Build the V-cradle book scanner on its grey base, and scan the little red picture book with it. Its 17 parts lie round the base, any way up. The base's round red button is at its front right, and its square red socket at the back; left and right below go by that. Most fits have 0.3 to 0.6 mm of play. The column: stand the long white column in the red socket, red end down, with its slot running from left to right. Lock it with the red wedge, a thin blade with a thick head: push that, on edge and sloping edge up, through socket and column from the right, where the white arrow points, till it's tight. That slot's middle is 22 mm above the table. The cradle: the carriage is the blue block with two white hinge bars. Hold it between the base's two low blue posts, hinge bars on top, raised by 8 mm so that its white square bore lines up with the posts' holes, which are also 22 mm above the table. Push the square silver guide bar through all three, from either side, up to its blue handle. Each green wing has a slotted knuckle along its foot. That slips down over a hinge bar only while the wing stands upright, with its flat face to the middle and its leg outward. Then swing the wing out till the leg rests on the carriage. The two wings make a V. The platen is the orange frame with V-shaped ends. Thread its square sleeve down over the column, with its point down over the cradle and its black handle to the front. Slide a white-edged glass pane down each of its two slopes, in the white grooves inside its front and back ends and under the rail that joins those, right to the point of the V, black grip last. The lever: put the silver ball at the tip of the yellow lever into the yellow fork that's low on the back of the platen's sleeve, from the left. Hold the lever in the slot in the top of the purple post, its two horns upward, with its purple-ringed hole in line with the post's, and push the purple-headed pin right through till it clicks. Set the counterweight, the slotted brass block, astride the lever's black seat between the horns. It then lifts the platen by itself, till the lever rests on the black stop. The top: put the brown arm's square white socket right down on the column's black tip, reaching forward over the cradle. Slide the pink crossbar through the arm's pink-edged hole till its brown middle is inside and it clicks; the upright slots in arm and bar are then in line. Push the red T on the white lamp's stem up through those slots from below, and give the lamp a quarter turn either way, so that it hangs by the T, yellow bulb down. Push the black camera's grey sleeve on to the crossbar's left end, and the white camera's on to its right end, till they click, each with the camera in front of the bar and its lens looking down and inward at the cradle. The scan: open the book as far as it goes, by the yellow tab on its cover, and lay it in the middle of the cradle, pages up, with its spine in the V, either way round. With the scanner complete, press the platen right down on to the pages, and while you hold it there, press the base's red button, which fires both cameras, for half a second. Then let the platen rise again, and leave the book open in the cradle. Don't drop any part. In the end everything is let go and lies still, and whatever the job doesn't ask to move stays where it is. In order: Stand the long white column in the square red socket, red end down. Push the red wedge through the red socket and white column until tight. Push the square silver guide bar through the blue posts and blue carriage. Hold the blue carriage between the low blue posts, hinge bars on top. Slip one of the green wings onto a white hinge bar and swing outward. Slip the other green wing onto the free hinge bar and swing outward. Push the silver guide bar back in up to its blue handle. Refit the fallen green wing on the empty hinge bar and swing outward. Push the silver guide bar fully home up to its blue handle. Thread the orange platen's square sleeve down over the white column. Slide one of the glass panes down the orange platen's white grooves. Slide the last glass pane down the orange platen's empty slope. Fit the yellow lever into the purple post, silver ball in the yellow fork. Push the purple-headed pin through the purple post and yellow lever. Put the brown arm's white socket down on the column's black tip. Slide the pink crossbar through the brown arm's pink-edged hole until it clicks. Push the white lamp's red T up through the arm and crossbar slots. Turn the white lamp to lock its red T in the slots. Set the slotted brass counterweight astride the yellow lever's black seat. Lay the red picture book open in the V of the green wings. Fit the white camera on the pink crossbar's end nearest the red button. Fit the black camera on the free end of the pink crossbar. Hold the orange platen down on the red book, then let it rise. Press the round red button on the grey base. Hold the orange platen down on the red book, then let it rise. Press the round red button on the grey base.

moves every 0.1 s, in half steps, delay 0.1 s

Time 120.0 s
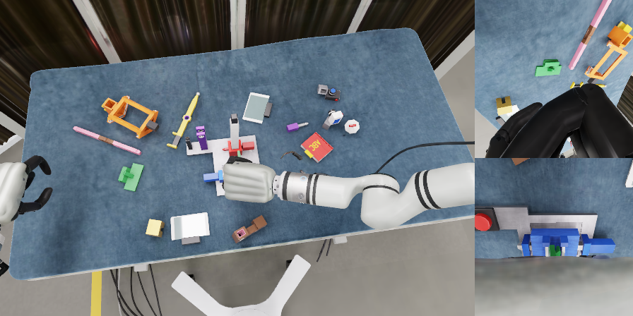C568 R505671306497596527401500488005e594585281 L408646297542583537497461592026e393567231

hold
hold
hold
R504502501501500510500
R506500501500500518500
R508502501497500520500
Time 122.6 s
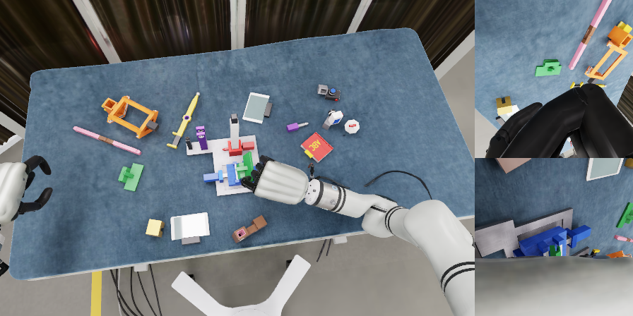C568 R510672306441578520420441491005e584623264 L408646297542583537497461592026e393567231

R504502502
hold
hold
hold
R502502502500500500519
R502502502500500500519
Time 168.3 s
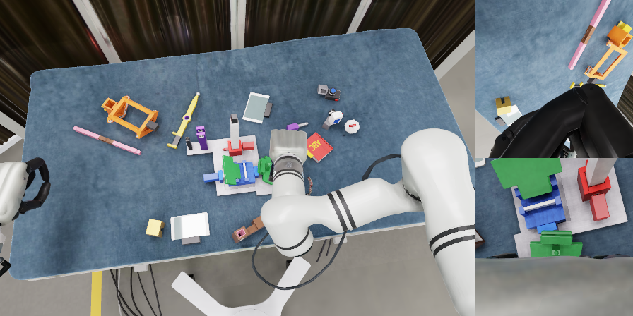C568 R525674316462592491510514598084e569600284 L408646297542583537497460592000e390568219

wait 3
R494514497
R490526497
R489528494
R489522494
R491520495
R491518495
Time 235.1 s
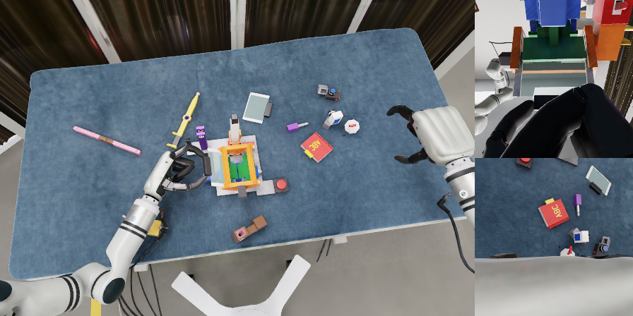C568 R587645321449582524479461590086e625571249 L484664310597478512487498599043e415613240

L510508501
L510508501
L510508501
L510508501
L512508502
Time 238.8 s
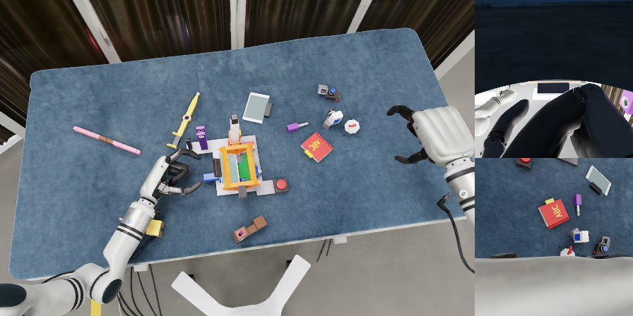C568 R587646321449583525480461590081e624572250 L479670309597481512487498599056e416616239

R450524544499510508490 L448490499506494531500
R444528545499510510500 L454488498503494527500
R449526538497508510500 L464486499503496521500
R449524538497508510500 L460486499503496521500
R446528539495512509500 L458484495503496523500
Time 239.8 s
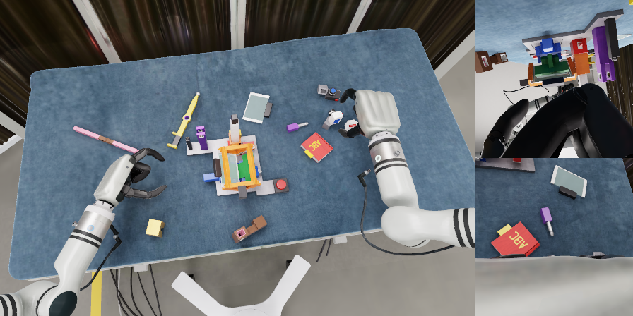C568 R565660341446578530505467594062e610594267 L458664306594527518486483598056e400596234

R443530535489514511500 L453480492505496523500
R443528535491512509500 L453482492503494523500
R439528532491510511500 L451484490503494523500
R440532530487510510500 L447482487503494525500
R442530531487508510500 L449482489503494523500
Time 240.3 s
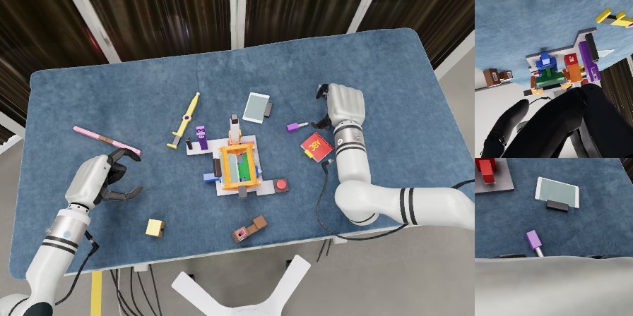C568 R552669350443577530519477596062e596602274 L446659304585546523487476596056e395587231

R442528531487506510500 L447482489503494523500
R442532529485506508500 L443482487503494525500
R442528527485504508500 L445482487503494523500
R449526522485502508500 L443480487503496523500
R455526518485502508500 L435478486503496527500
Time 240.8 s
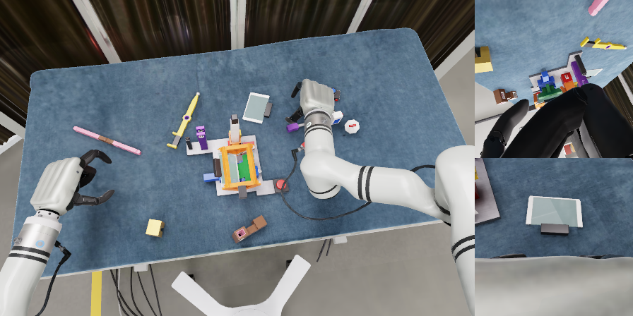C568 R538677357439576522526493596062e582605279 L433654301572563529488470595056e392579226

R462524515487502506500 L441478488505496525500
R477512509494500503500 L447480489505496521500
R492502503 L451482490503496521500
L455482492502498518500e501472496
L463486493502498512500
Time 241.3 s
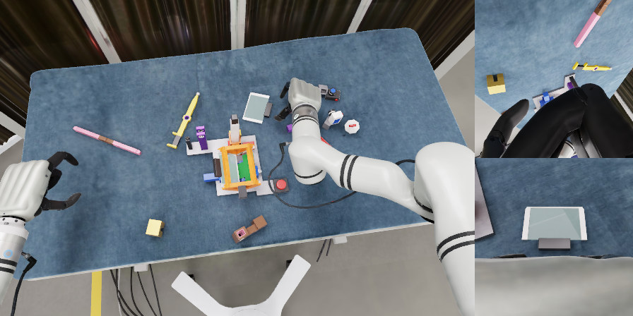C568 R532681359436575517527501596062e575605281 L418649298557575533492465593056e391571222

L476490495503498508500
L482494496503500510500
L482494498502500512500
L480494497503498510500
L482496498501498508500
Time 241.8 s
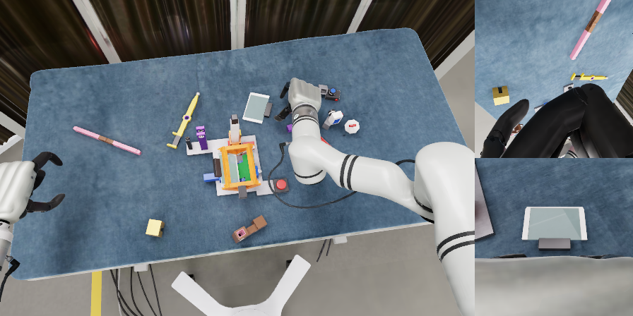C568 R532681359436575517527501596062e575605281 L412647297549580535495462592056e390568221

L484498498501500508500
L484496498503500508500
L486496498503498510500
L490498499501498506500
hold
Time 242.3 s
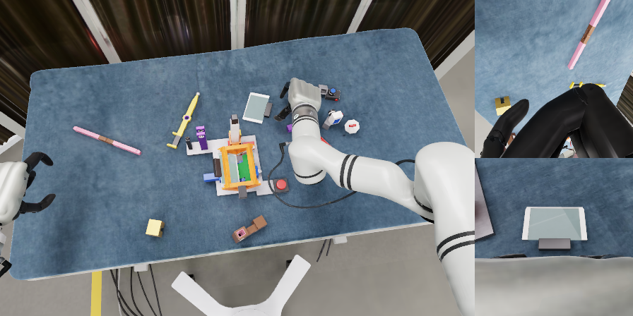C568 R532681359436575517527501596062e575605281 L409646297542583537497460592056e390568221

hold
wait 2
R490510503
R481516506
R475518505
R485510504
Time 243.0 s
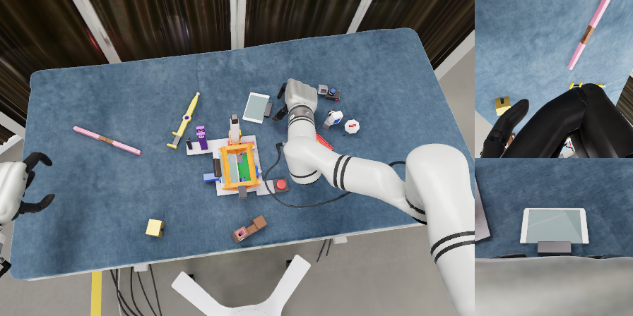C568 R530683360436575517527501596062e572606280 L408646297542583537497460592056e390568220

R490508503
R492510503
R490512503
R492510501
R492508501
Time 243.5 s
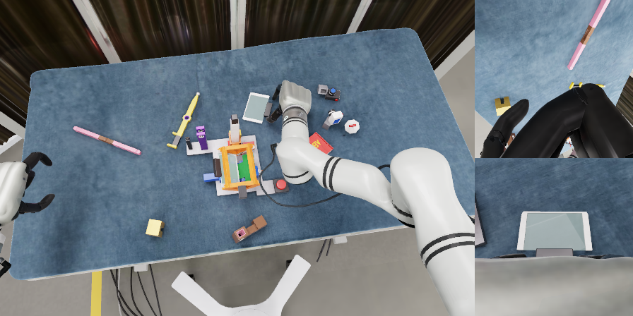C568 R527685361436575517527501596062e568608280 L408646297542583537497460592056e390568220

R492508503
R494506501
R496504499
hold
hold
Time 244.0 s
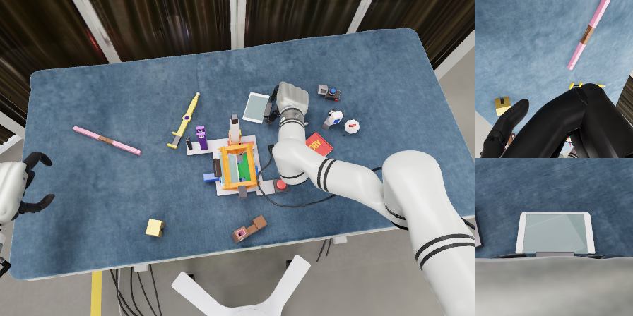C568 R526687361436575517527501596062e566609279 L408646297542583537497460592056e390568220

hold
hold
R500500502500500500460
R500502500500500500460
R500500500500500500463
R500500500500500500463
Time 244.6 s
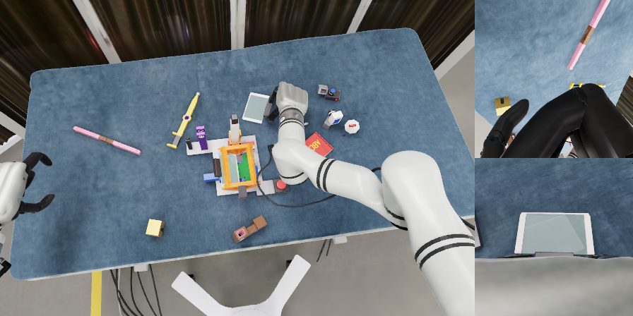C568 R526687361436575517527501596043e566609279 L408646297542583537497460592056e390568220

R502500500500502500463
hold
hold
hold
hold
R500478500500496500490 L500500500500500500460
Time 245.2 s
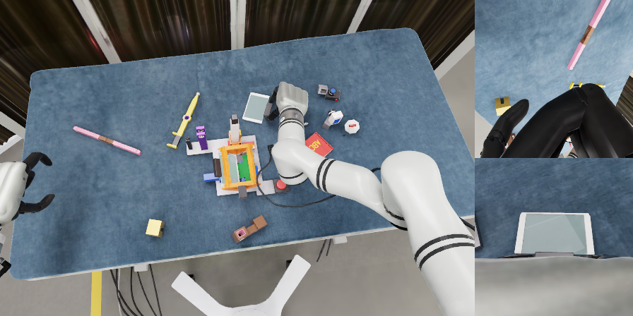C568 R526687361436575517527501596043e565609279 L408646297542583537497460592056e390568220

R500454500500494500490 L500500500500500500460
R507432505504484499490 L504496499489498493479
R511424506504474499490 L508492499478498485500
R511442506502478498490 L508492501481500489500
R510442503504478499490 L512494500481498489500
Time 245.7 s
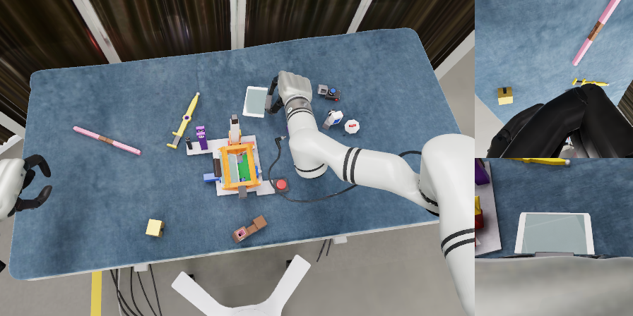C568 R525674361435575509514500599043e577600282 L409645297547583531493469595016e392560222

R505436495502474498490 L521496497476498485500
R510436497502476498490 L518494500479498487500
R509434495504476501490 L520494501479498487500
R504432486504474499490 L528496500478500485500
R504438488502476498490 L526494501481500488500
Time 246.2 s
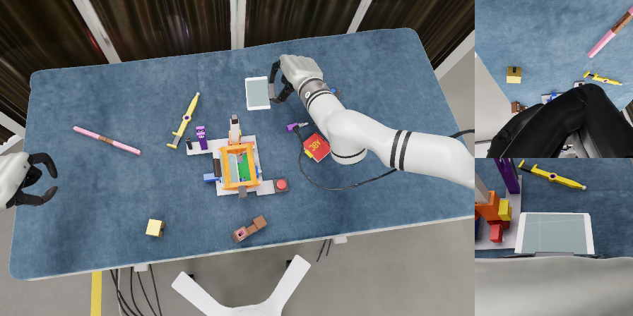C568 R525659359435576496491497600043e590587282 L414644296558580516488489599016e396548224

R500438482502476498490 L530496500479500487500
R499436476502474498490 L534496500478500485500
R497444475502476500490 L532496500479500487500
R496448471502476500490 L533498498479500489500
R489448462502474498490 L536496499477500487500
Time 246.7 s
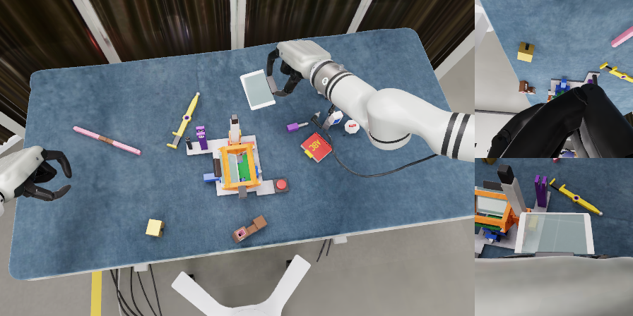C568 R524644353437576482469496595043e598573279 L421643296568573502486510598016e401539226

R489450464504476499490 L536496501479500487500
R485458458504476501490 L536498499479500489500
R482462449502474500490 L545500498477500487500
R482468453502476500490 L540498499479500487500
R480472451504476501490 L545500498479500489500
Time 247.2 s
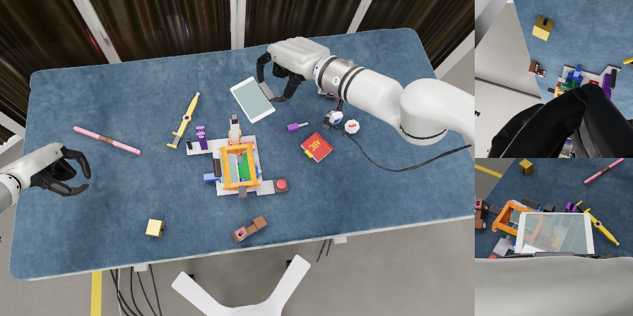C568 R519633341443576470447494585043e603564275 L431642296577563491486531594016e404536229

R477478443504472499490 L551502497475500489500
R478484449502476498490 L549500498477500487500
R478488449504476499490 L549498496477500489500
R475492442504472499490 L557500493473498488500
R478494449502476498490 L553498497479502489500
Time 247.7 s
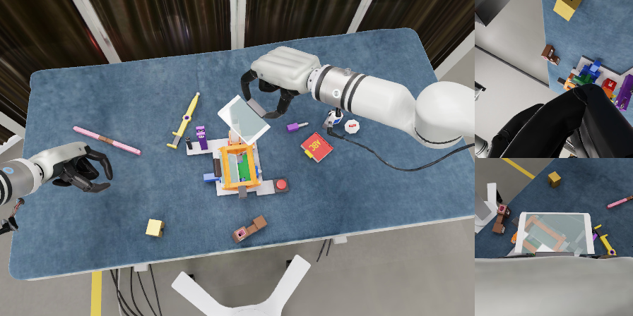C568 R513629329451578462431492572043e606562272 L440642295583553482488549586016e404537231

R478500449504476499490 L551496497477502491500
R475502442506472499490 L557498493469498490500
R478504451502478498490 L551496495477500491500
R478508453502476498490 L549496492475502493500
R475512444506468497490 L555494493469500494500
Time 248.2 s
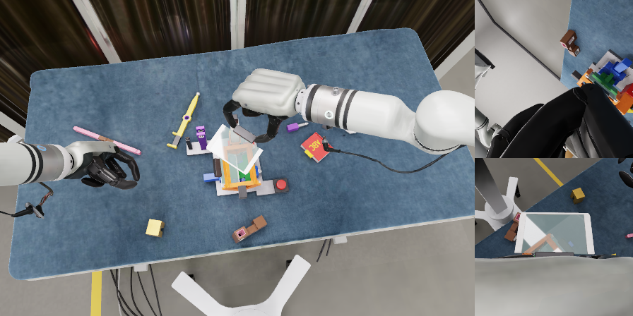C568 R506629315463581454415491552043e607564271 L454641294587539472492570571016e407541241

R480508455502478498490 L547494496478502495500
R483512459502478498490 L543494492474502495500
R478518453506470497490 L547494492466500496500
R483512461502478498490 L541494491478502495500
R487512474502480496490 L538496487478502497500
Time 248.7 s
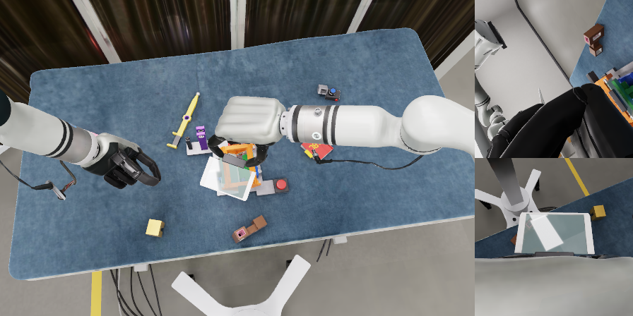C568 R501632303477583450405491530043e606569273 L466640294589527464495585553016e414547253

R491516479506476497490 L536496489472498498500
R489516474504476497490 L540494489476500497500
R494508487500488498490 L530498486480502497500
L524500489484500498500
L522502487488500498500
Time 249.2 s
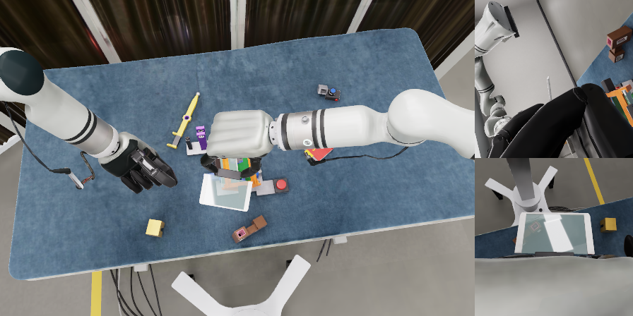C568 R499635298486585450401493515043e603572276 L474638292590518461496593536016e421552261

L517502490490500501500
L515502492490500501500
L515502492492502499500
L515500492492502499500
L513500494492500499500
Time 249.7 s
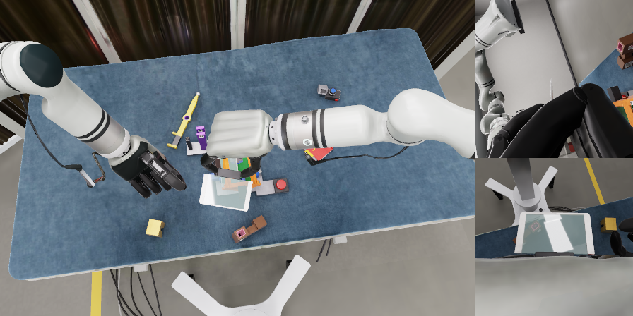C568 R499635298487585450401493515043e603572276 L478638290591515460497596528016e424554264

L507500493
L503502494
hold
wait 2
L515502492
L528502487
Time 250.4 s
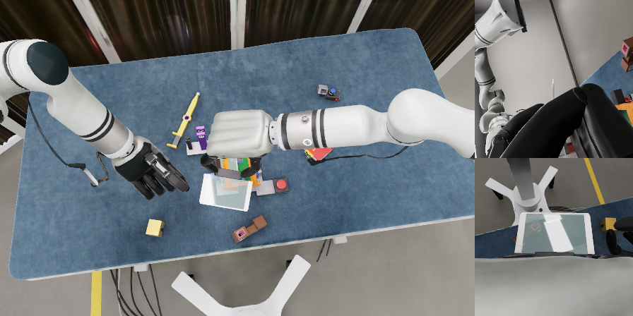C568 R499635298487585450401493515043e603572276 L479638289591513461497597525016e426555265

L526500489
L519500494
L517502494
L515502494
L511502495
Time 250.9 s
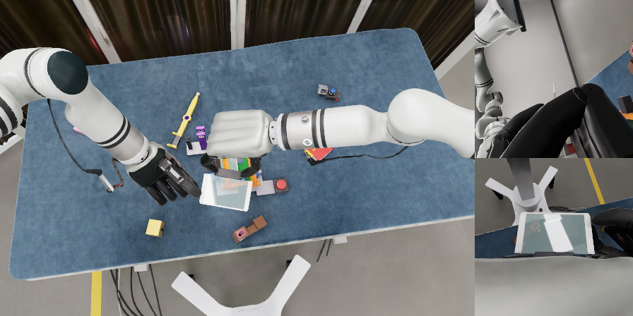C568 R499635298487585450401493515043e603572276 L485639287591513460497597525016e427554265

L509500495500500502500
L511500493
L511502493
L504502497
hold
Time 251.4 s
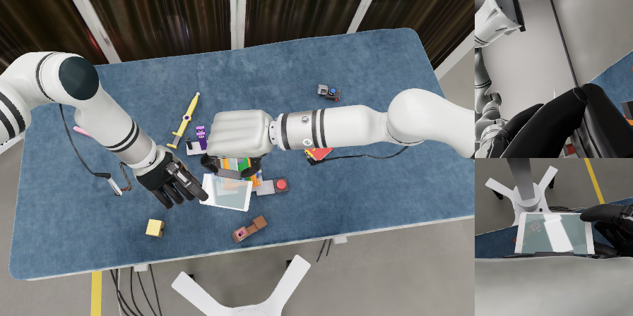C568 R499635298487585450401493515043e603572276 L488639285591513460496597524016e428553265

hold
hold
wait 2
L500500500498502500487
L500500500498502500487
hold
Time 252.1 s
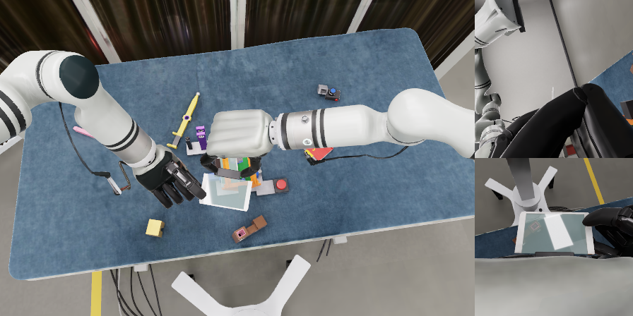C568 R499635298486585450401493515043e603572276 L488639286591514460496597524002e428553265

hold
hold
hold
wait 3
R500500500500502500526
R500500500500502500526
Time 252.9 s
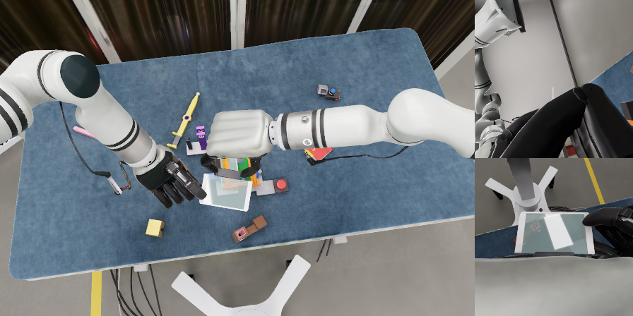C568 R499635298487585450401493515043e603572276 L488639286590513460496597524002e429554266

R502500500500500500520
R502500502500500500506
hold
hold
hold
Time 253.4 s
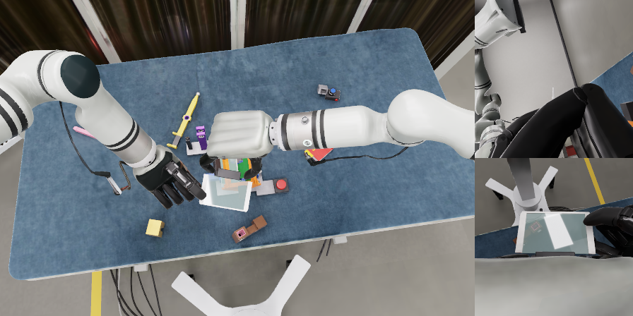C568 R499635298487585450401493515056e603571276 L488639285590513459496597524002e429554266

R501484508
R504470517
R507458527
R508454529
R506470519
R501490506
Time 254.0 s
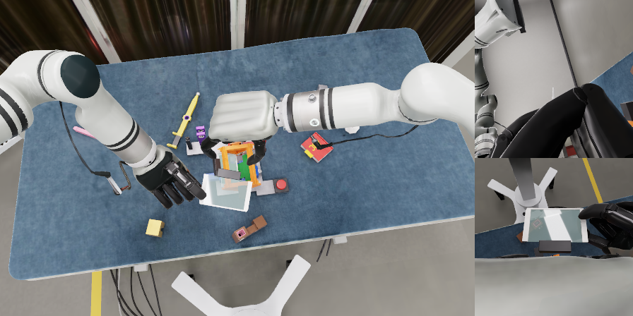C568 R500627303486585450401493515056e603568275 L488639285590513459496597524002e429553265

hold
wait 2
R515490512496506512500 L490504513514504504500
R527482526491512523500 L479508525526510505500
R530492532486520528500 L479514536531514508500
R525502525488520531500 L489520539531514510500
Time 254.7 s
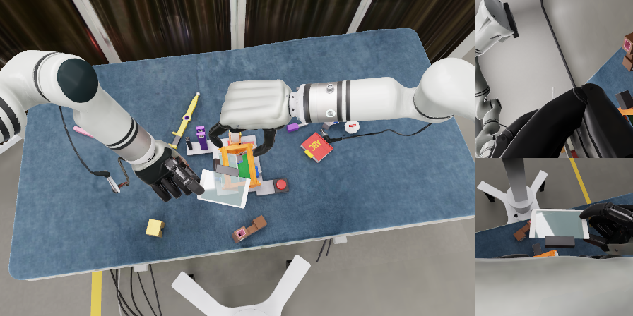C568 R504624307475582448404484521056e608574272 L486640289588520457496593535002e428551264

R516508518488520531500 L497518540531516508500
R510510515486522530500 L499516542533514506500
R507508509488524529500 L499512538532516504500
R508508503491524525500 L500504532530518502500
R504504499494514515500 L497502520518510502500
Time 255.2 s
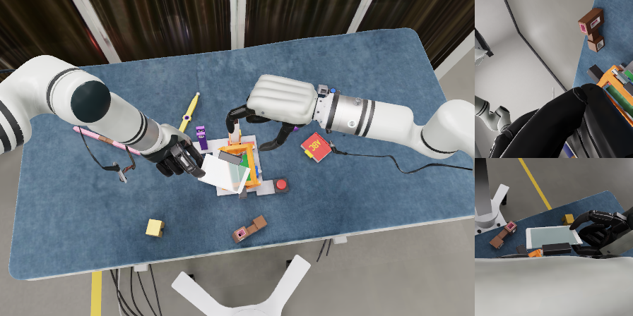C568 R508626311446567449416463541056e614594262 L486644299580537453499579561002e429547263

R502500500497506506500 L496498514518512502500
L496498516522518503500
L496496514516512502500
L497496510516512500500
L497494510520518501500
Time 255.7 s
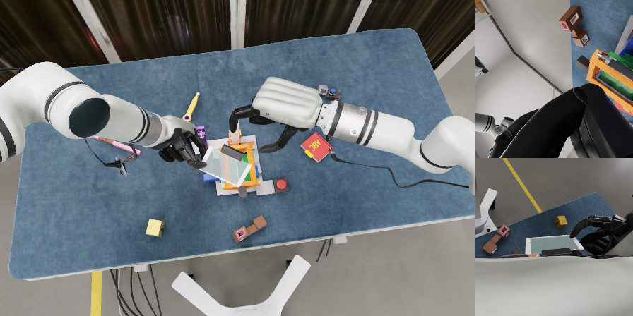C568 R508626311441564451420461545056e615598258 L487643303574545451506568573002e428545262

L497496510516512502500
L497494510518514502500
L497492508524522501500
L499492508528522500500
L498496504528522502500
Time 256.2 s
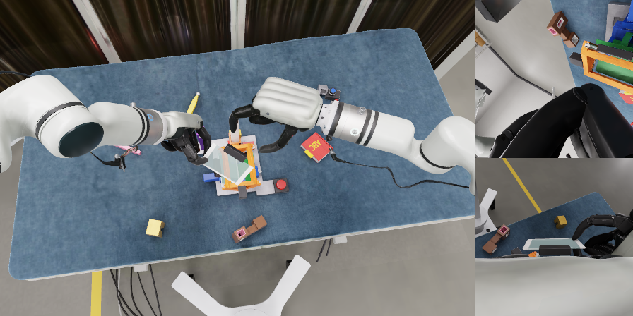C568 R508626311441564451420460545056e615599258 L487642305566555449519553582002e427542259

L498498502516514502500
L498498502504504501500
L494502499
L496500499
hold
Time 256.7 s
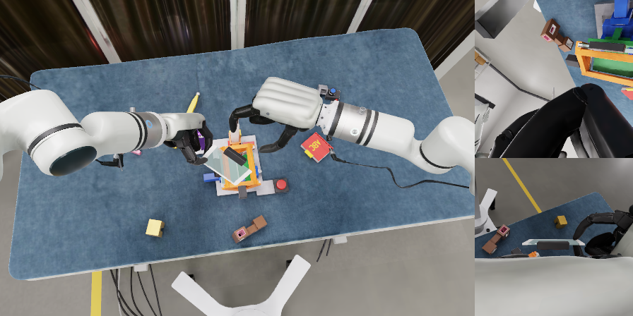C568 R508626311441564451420460545056e615599258 L487641305562560449525546585002e427539258

hold
R491512491
R486522484
R486524480
R491514489
R491510491
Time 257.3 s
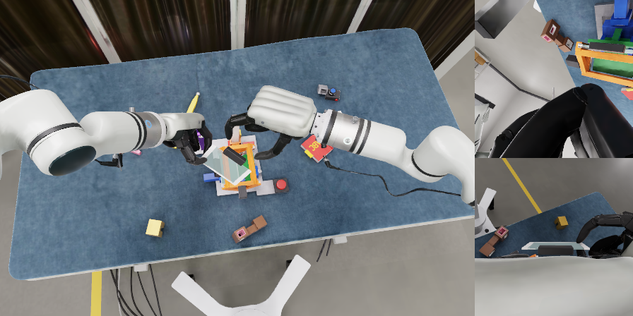C568 R506629309441564451420460545056e615602257 L487641305562560449525546585002e427539258

R491510491
R491512491
R491512493
R493510493
R493508493502502502500
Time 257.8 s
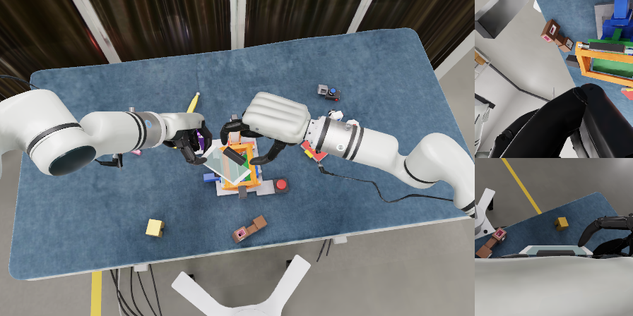C568 R504632307441564451420460545056e614604256 L487641305562560449525546585002e427539258

R491506493
R493502495
hold
hold
hold
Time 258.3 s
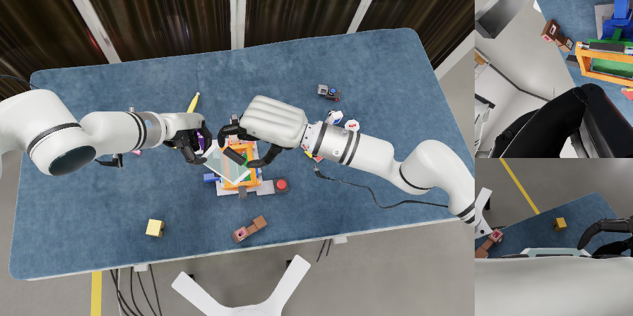C568 R503632306439563452421459546056e613606255 L487641305562560449525546585002e427539258

R500502498500498500460
R500502498500500500460
R500502500500500500463
R500500500500500500463
R500500500500500500463
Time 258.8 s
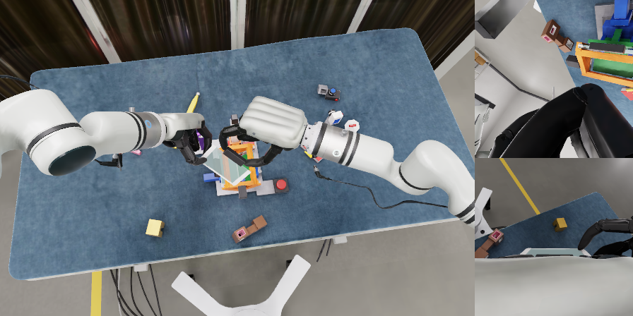C568 R503633306439563452421459545043e613606255 L487641305562560449525546585002e427539258

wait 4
L500500500500500500515
L500500500500500500515
L500500500500500500508
hold
hold
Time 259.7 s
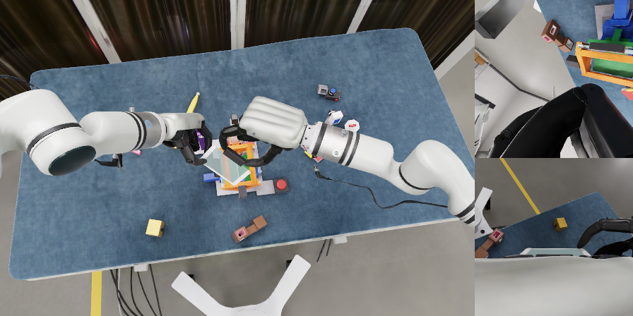C568 R503633306439564452421459545043e613606255 L487641305562560449525546585008e426540258

hold
L491492509
L482484516
L471472524
L464466528
L477478519
L494494503
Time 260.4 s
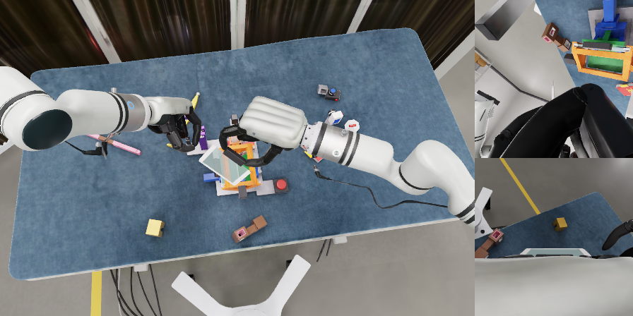C568 R503633306439564452421459545043e613606255 L481636311561561450525545585008e420542256

hold
hold
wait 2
R511492507487502490490 L479494503513500494500
R520482517474506481490 L461486507526500487500
R521486521481506475490 L435488504527496491500
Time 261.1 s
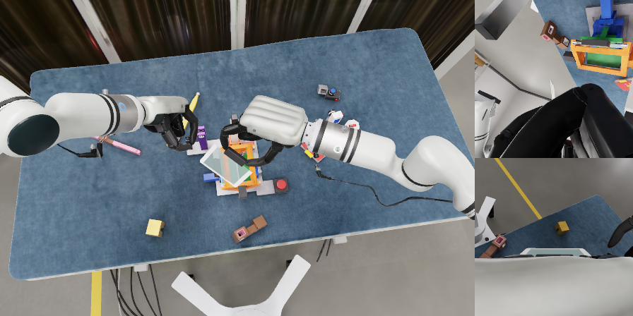C568 R503632306440561449421463548043e614603257 L480635310563560451527542587008e418543254

R516496514485506478490 L428494495523494495500
R513500508486504482490 L435500491519494496500
R513500510488506480490 L437502488516492500500
R513502512488510480490 L436500484516492502500
R513502512488510480490 L432504483516492504500
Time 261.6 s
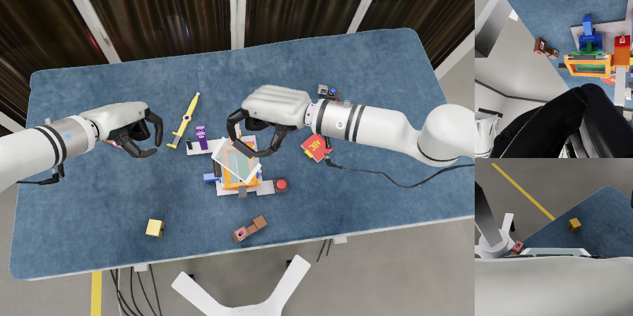C568 R507630309447561441420489559043e613576267 L463633308568566468524522595008e407540240

R513504510490510481490 L430508483515490506500
R517504512493512479490 L430506483515490508500
R517504512492512481490 L432504483515490508500
R516506514494514481490 L432506483515490508500
R518508514494518481490 L432510481515488508500
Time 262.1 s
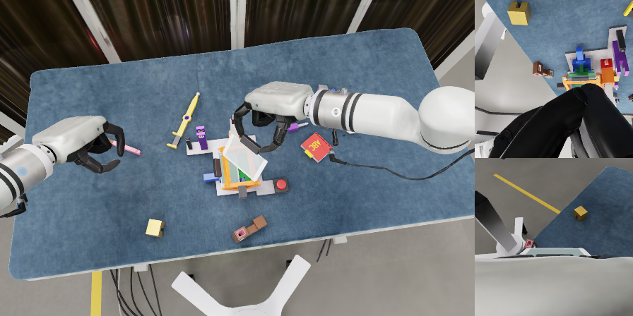C568 R510632312450563440428508569043e605557271 L445635304565574482516509598008e405537231

R519508512496516481490 L434510481515488510500
R521510513498518484490 L434508481517488510500
R523512513500522486490 L430508483519488511500
R523512511502520488490 L436510484517490508500
R527518512503524492490 L440514484519490511500
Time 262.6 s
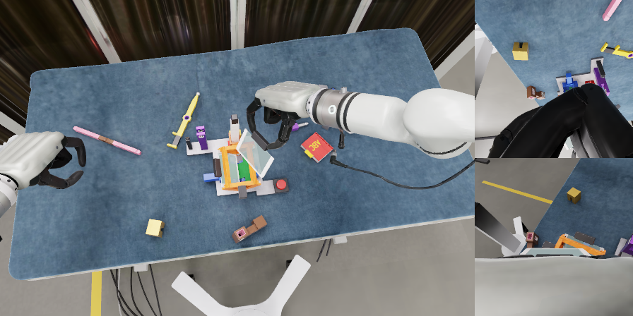C568 R516635315449568447443520580043e595544271 L428637299558581501507495600008e400540225

R531524512505530495490 L433516485524490513500
R525522507502522496490 L451512488517492506500
R524528499503520506490 L455516492519492509500
R534538502506528513490 L448518497526490514500
R539550495506530519490 L457534492529488510500
